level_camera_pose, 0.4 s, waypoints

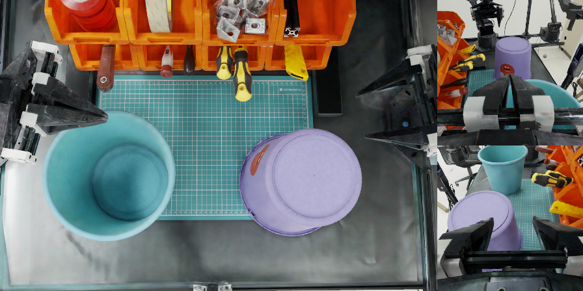R 238 544 148, -92 37 -13, -12 3 99, 60. L -151 500 129, 97 19 -16, -16 -3 -99, 0. Camera 782, 2 98 18, 100 -2 0
R560636287408537487488503599060 L462625282597519484484497401000

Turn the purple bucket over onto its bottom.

R576655266414551495490494599060 L486630277581557486484498401000
